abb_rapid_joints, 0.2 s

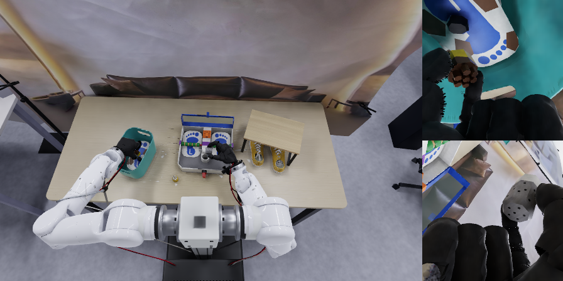R joints -98 -71 69 -89 -29 -33 -17, 409 -32 191, 4 100 8, -100 4 -2, 27, tips -43 -127 196, -22 -158 195, -42 -128 96, -29 -131 86, -8 -124 84. L joints 96 -20 -70 -97 42 -8 0, 439 353 114, -1 -35 -94, 100 -2 -1, 28, tips -16 134 200, -10 166 186, -28 134 93, -16 135 89, 2 128 78. Camera -147 -24 1279, 49 -2 -87, -2 -100 1
T_ROB_R: MoveAbsJ [-98.0,-71.4,69.4,-88.6,-28.8,-33.4,-16.6], vmax, fine, tool0;
T_ROB_R: g_MoveTo 27.4;
T_ROB_R: Set_thumb [-43.0,-127.2,196.2];
T_ROB_R: Set_index [-22.3,-158.5,195.0];
T_ROB_R: Set_middle [-42.1,-127.9,96.2];
T_ROB_R: Set_ring [-28.7,-131.1,86.1];
T_ROB_R: Set_little [-8.0,-123.9,83.6];
T_ROB_L: MoveAbsJ [96.2,-20.1,-70.5,-97.0,41.7,-8.2,-0.2], vmax, fine, tool0;
T_ROB_L: g_MoveTo 28.1;
T_ROB_L: Set_thumb [-16.0,134.1,200.3];
T_ROB_L: Set_index [-10.5,165.8,185.6];
T_ROB_L: Set_middle [-28.3,133.9,93.0];
T_ROB_L: Set_ring [-16.0,135.4,89.3];
T_ROB_L: Set_little [2.2,127.9,77.9];

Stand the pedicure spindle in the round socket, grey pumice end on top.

T_ROB_R: g_MoveTo 0.0;
T_ROB_R: Set_index [-22.4,-158.7,195.1];
T_ROB_R: Set_little [-8.1,-124.0,83.5];
T_ROB_L: MoveAbsJ [96.2,-20.0,-70.4,-97.3,42.1,-7.9,-0.5], vmax, fine, tool0;
T_ROB_L: g_MoveTo 40.3;
T_ROB_L: Set_thumb [-21.1,128.9,202.0];
T_ROB_L: Set_index [-13.1,170.6,188.1];
